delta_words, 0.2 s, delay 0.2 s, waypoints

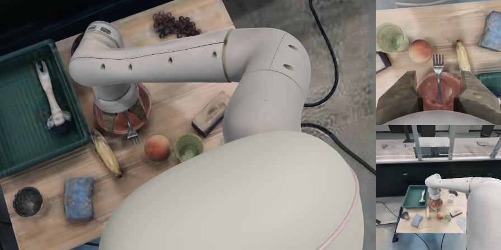R -150 1088 343, 7 97 -22, -95 0 -31, 69. Camera 1277, 0 96 29, 100 0 0

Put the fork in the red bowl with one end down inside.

R up 26 near 1 tipaway 3 tipleft 1 open 1
